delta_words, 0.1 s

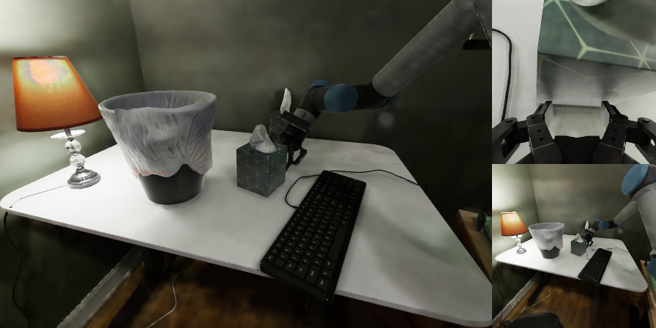R 98 345 695, -52 79 -32, -78 -29 55, 58. Camera 389, 0 44 90, 100 0 0

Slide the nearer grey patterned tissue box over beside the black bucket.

R left 16 up 3 near 19 ccw 2 open 1
